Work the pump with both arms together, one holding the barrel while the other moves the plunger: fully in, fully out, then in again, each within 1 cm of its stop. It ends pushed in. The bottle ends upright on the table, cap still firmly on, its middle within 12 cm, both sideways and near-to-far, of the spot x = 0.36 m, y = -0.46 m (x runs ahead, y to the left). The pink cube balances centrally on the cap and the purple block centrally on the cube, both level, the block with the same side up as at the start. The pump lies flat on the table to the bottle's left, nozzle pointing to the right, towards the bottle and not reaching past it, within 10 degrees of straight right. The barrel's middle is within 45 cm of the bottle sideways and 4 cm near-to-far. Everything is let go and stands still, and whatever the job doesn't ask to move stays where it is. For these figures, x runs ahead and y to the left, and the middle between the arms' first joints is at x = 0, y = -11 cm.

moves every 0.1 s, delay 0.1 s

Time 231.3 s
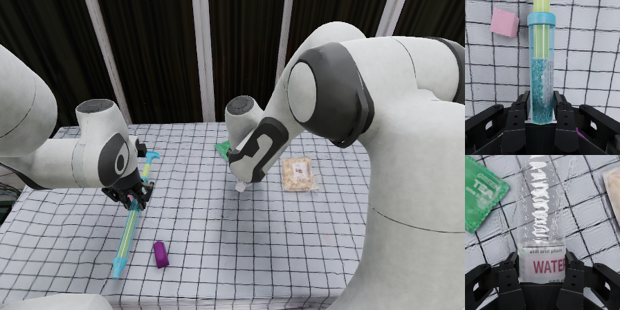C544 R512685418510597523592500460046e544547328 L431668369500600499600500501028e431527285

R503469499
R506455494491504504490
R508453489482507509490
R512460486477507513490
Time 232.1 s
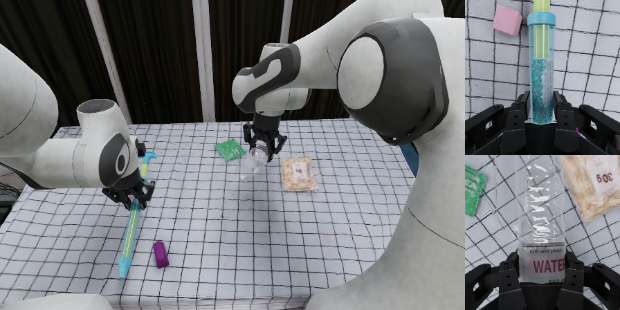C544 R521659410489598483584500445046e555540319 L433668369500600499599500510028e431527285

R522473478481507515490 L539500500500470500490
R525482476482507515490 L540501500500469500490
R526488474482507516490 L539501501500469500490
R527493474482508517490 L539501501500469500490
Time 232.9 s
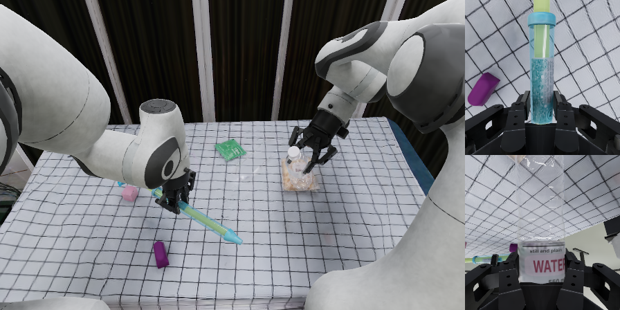C544 R545649388442561446568500427046e574546323 L464668370500600500550500586028e436528288

R528494475485507519490 L539502500499468500490
R529496475487507517490 L533514501500471500490
R530497473489506516490 L527526500500474500490
R526506478494503509490 L514537501500486500490
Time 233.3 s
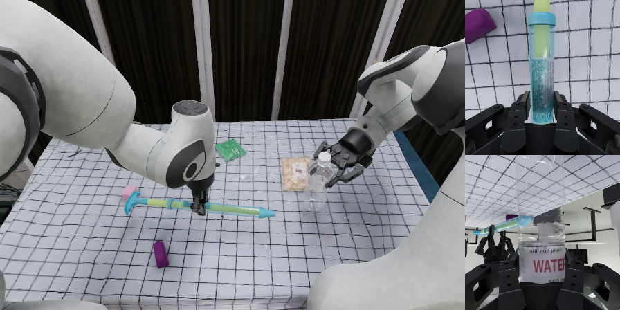C544 R558649377424531444559500420046e586553325 L478671369500600500508500600028e439530295

R520514483498501503490 L507539502500494500490e526515528
R508516491 L505534501e524514523
R501512496 L501527502
R500508499 L499508504
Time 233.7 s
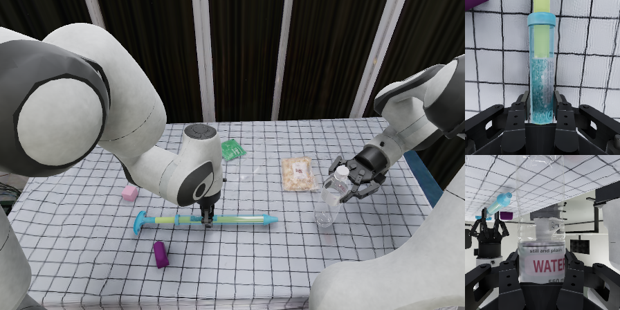C544 R565656370421526444557500418046e591557326 L481686369500600499499501600028e446535305

R500504500 L500503503
L501504500
L501503500e507502499
L502501501e506501498
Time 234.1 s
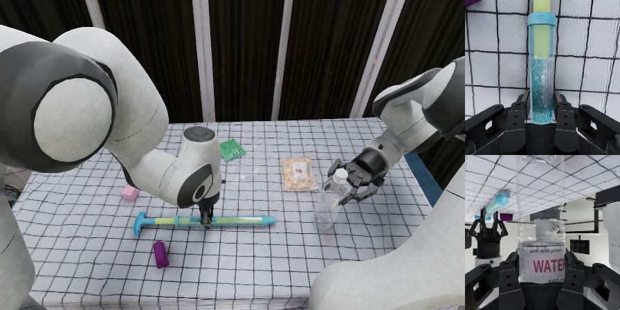C544 R565658370421526444557500418046e592558327 L480687370500600499499501600028e447536307

L503501500
hold
hold
hold
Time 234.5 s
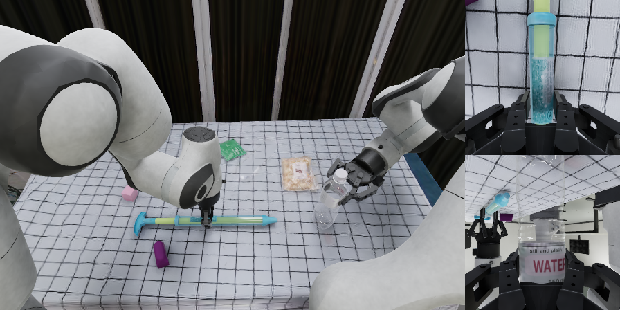C544 R565658371421526444558500418046e591558327 L481687370500600499499501600028e448536307

hold
hold
hold
R500500500500500500531 L500500500500500500524
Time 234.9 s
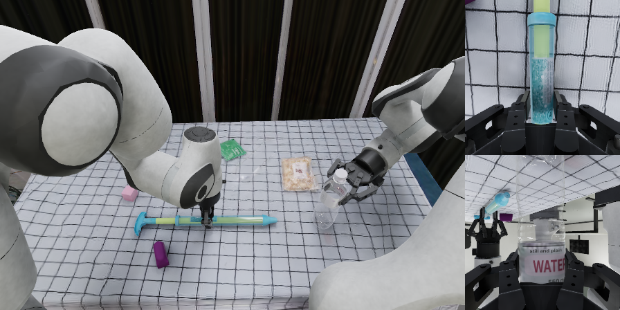C544 R565658370421525444558500418046e591559327 L481687370500600499500501600028e448536307

R501500500500500500531 L500500500500500500524
R501500500500500500539 L500500500500500500532
R501500501500500500531 L500499500500500500524
R501500501500500500522 L499480500500500500516e498491480
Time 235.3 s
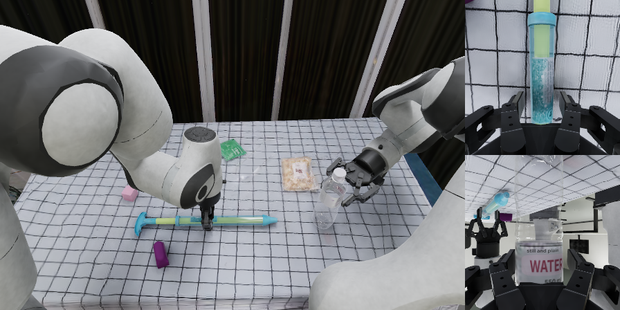C544 R565658370421525444558500418067e592559327 L481687370500600499499501600049e448535305

R500500501500500500514 L499461500500500500507e488483467
R510497507500500500505 L490455502500512500500
R519493513 L474466507500523501500
R536487522 L458488514500528501507
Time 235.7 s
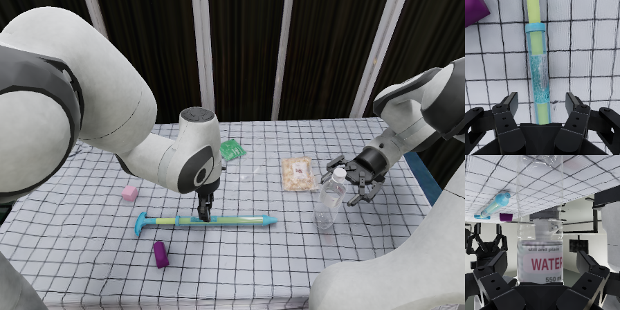C544 R567657372421526444558500419085e593560327 L479673371500600500512500599060e443531296

R545484526500502500500 L460498514499531500507
R551476515500513500500 L462502514499531500507
R550470500499523501500 L461501516500531499500
R548464483500528501500 L461500517500531499500
